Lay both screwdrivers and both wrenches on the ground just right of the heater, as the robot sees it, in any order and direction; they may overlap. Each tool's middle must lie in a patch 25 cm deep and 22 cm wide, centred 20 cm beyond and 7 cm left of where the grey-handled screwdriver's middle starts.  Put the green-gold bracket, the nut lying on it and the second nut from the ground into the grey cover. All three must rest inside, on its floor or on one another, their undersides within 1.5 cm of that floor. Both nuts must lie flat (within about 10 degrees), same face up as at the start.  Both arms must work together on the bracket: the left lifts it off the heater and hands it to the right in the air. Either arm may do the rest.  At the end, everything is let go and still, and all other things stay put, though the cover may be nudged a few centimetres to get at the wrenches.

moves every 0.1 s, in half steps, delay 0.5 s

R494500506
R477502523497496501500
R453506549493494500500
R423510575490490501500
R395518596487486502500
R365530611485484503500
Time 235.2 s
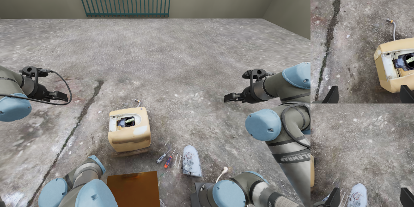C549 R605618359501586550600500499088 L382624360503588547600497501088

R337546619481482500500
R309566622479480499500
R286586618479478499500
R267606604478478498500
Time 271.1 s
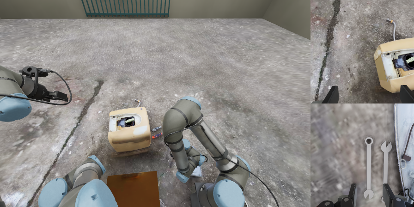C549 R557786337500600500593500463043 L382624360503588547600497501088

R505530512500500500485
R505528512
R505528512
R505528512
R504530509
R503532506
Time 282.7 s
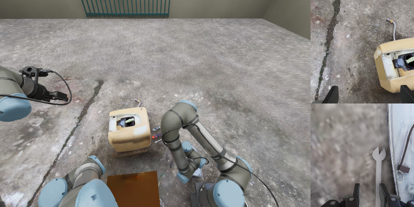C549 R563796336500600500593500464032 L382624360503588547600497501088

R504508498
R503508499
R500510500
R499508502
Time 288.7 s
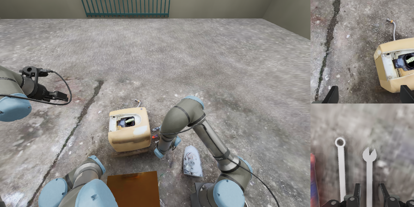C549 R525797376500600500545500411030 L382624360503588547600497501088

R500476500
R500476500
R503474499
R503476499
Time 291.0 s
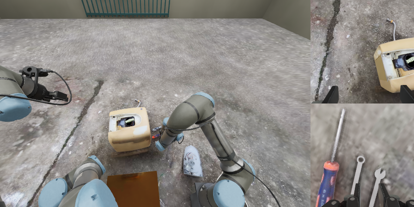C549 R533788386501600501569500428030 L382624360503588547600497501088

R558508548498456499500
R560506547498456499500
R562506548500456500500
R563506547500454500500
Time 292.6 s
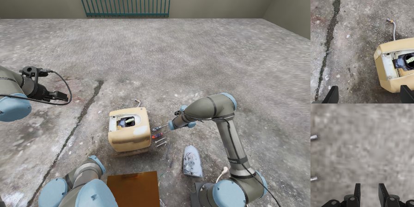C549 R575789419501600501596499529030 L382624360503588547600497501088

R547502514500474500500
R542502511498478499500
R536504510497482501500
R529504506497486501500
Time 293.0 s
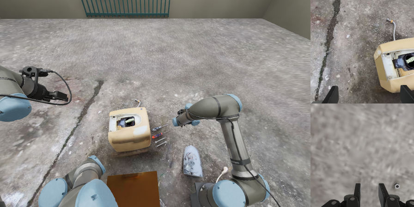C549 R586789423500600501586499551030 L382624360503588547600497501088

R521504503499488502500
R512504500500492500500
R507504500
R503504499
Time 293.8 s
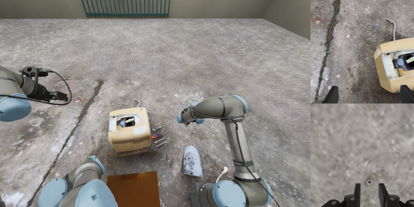C549 R597789427500600500574500567030 L382624360503588547600497501088

hold
hold
R501514498500504500494
R503524499500508500494
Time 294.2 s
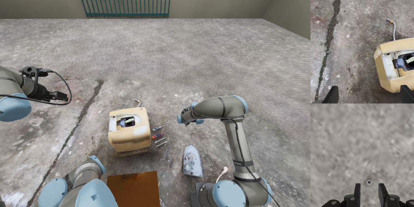C549 R597789427500600500574500567030 L382624360503588547600497501088

R503526499500510500494
R502522501500508500500
R502522501
R501522503500504500500
R501514503
R499508502
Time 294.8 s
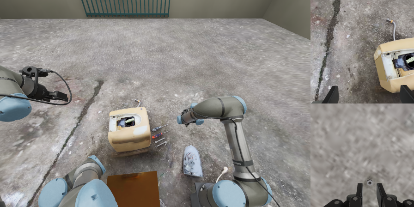C549 R597792426500600500577500564024 L382624360503588547600497501088

R499506502
R499508502
R498508503
R498504503
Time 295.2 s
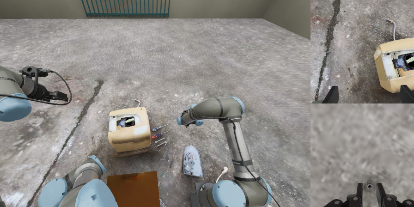C549 R598796426500600500578500562024 L382624360503588547600497501088

hold
R499500502500500500476
R499500502500500500476
R499500502500500500477
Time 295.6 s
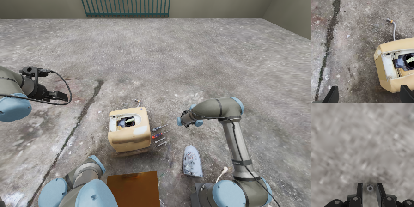C549 R598798426500600500578500562024 L382624360503588547600497501088

R499500502500500500492
R500500500500500500492
R500500500500500500492
R500490500
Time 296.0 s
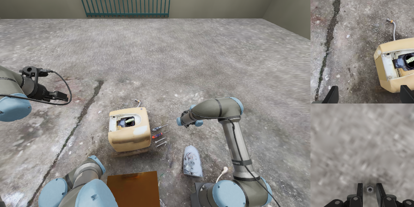C549 R598798426500600500578500562008 L382624360503588547600497501088

R500480500
R500470500
R499468502
R499468502
R499470502
R499478502
R500488500
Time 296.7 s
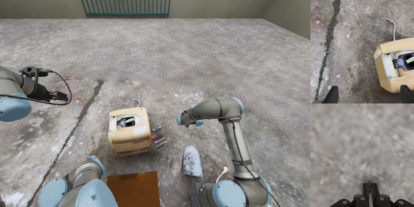C549 R598795426500600500578500562008 L382624360503588547600497501088

R500496500
hold
R499496502
R499496502
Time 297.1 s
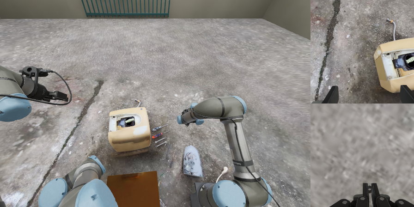C549 R598791426500600500578500562008 L382624360503588547600497501088

R499496502
hold
hold
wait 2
R501502494500498500492
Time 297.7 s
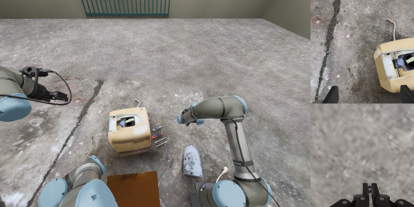C549 R598790426500600500578500562008 L382624360503588547600497501088

R503506476500490500492
R504508446500476500492
R507510418502464501492
R510508392502454501492
R512504373500446500492
R514498358500442500492
R517490350500438500492
R519482346500438500492
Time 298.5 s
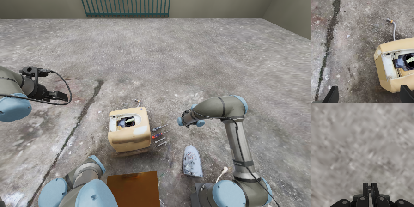C549 R598792418500600500570500571008 L382624360503588547600497501088

R520472349500438500492
R520466356500442500492
R519464370500448500492
R516466391501456498492
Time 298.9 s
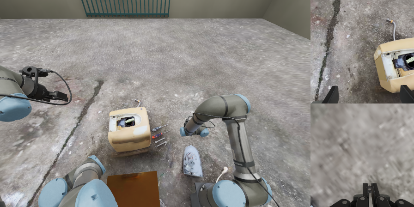C549 R601791389499600500535500594008 L382624360503588547600497501088

R514472418500468500492
R509480450500480500492
R505490480500492500492
R500498496
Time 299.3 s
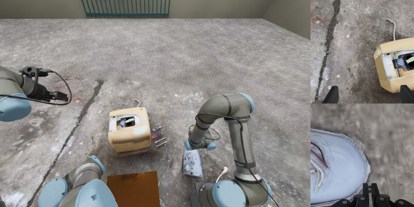C549 R604786365499600500503500600008 L382624360503588547600497501088

hold
hold
hold
hold
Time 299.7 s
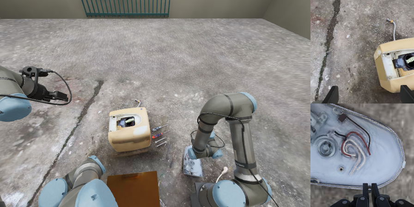C549 R606782354500600500488500599008 L382624360503588547600497501088

R503514499
R502526501
R502524501
R500522500
R502524501
R502522501
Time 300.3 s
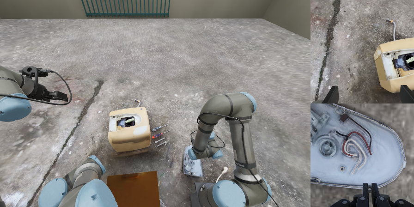C549 R606782354500600500488500599008 L382624360503588547600497501088

R502524501
R500526500
R502524501
R502522501
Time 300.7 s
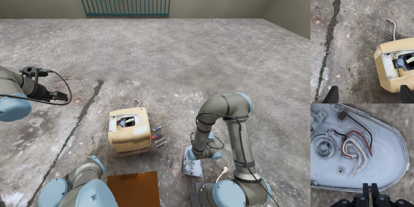C549 R606787354500600500488500599008 L382624360503588547600497501088

R501524503
R500524500
R500514500
R500508500
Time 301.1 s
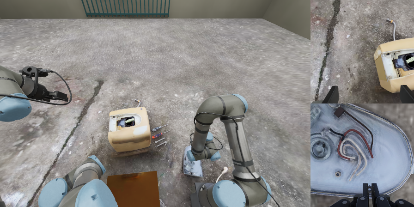C549 R606791354500600500488500599008 L382624360503588547600497501088

R502508501
R500508500
R500506500
hold
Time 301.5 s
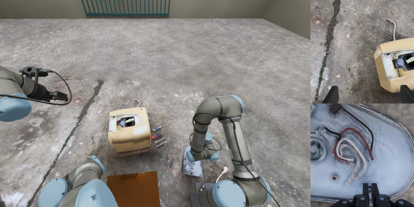C549 R606795354500600500488500599008 L382624360503588547600497501088

R500500500500500500514
R500500500500500500511
R500500500500500500511
hold
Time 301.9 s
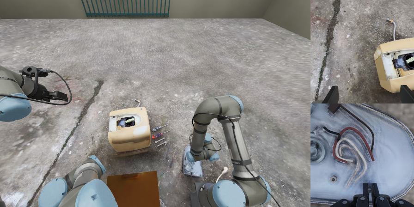C549 R606796354500600500488500599008 L382624360503588547600497501088

R500488500
R500476500
R500476500
R500476500500500500527
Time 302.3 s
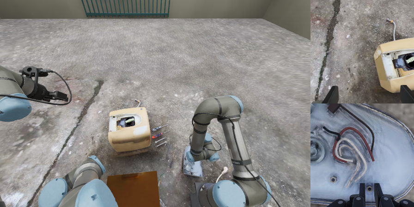C549 R606796355500600500488500599020 L382624360503588547600497501088

R500472500500500500527
R500474500500500500526
R500474500500500500513
R501474498
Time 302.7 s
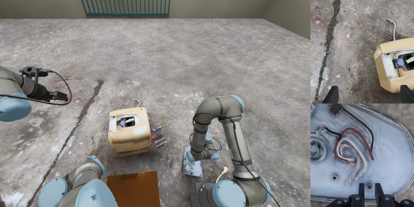C549 R606793355500600500488500599019 L382624360503588547600497501088

R500476500
R500488500
hold
hold
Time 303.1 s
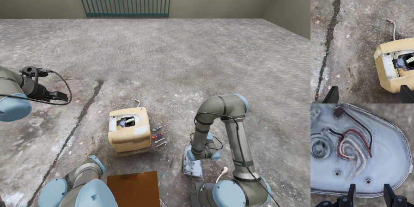C549 R606789355500600500488500599046 L382624360503588547600497501088

hold
hold
L500506507500502500500
L502522529500512500500
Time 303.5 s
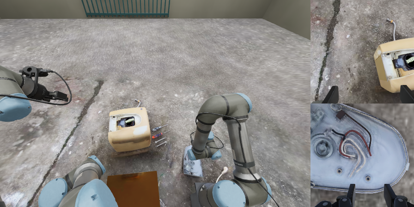C549 R606786355500600500488500599046 L382624360503588547600497501088

L507550560500524500500
L520578588501536498500
L538608608503546499500
L561632617503554499500
L588656615503560499500
L614674602503564499500
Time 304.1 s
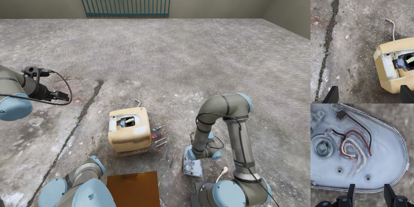C549 R606786355500600500488500599046 L382628364505588547600497494088

L638686581505566499500
L655690557505566499500
L661682526506562497500
L659668499506556497500
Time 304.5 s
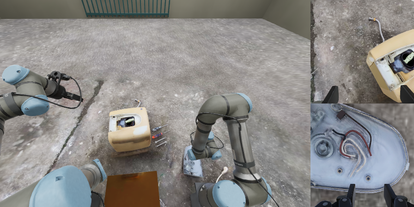C549 R606786355500600500488500599046 L392651385521588544593497462088

L646650477505550496500
L626624468504542498500
L594592467504532498500
L558556476503520499500
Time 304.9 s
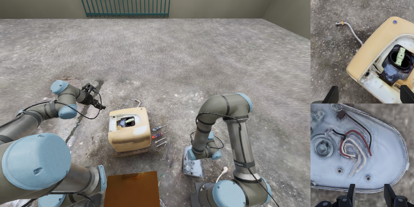C549 R606786355500600500488500599046 L419685397538586534569498428088

L524524486501510498500
L506506497
hold
hold
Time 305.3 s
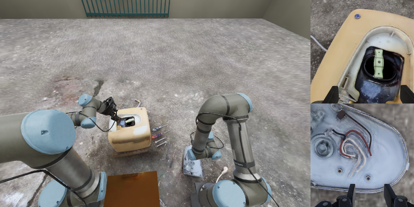C549 R606786355500600500488500599046 L443709392548584525546500411088

hold
hold
L508508502500500500460
L513518505500500500460
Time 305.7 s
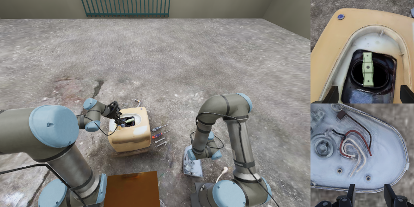C549 R606786355500600500488500599046 L446712391550584523543500410088

L519524507500500500460
L517524507499500502470
L518524506499500502486
L515526506500500500494
L511528504
